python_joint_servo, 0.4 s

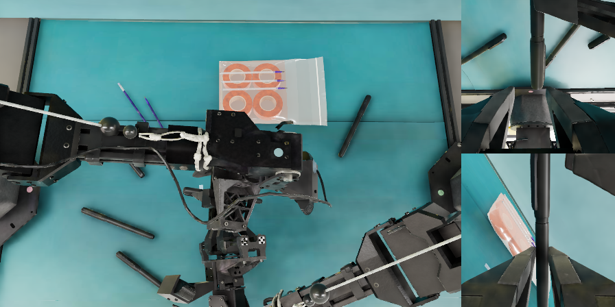R joints 28 55 -17 -79 109 66, -32 14 96, 99 10 7, -2 -46 89, 9. L joints -2 36 -31 0 117 1, -15 53 153, 2 54 -84, -100 4 0, 25. Camera -167 7 801, 30 0 -95, 1 -100 0
right.servo_j([0.488, 0.953, -0.288, -1.379, 1.901, 1.160])
right.gripper.move(0.009)
left.servo_j([-0.031, 0.626, -0.537, 0.001, 2.044, 0.014])
left.gripper.move(0.025)

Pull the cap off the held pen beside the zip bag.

right.servo_j([0.485, 0.945, -0.304, -1.394, 1.906, 1.158])
right.gripper.move(0.000)
left.servo_j([-0.045, 0.646, -0.584, 0.003, 2.034, 0.012])
left.gripper.move(0.026)
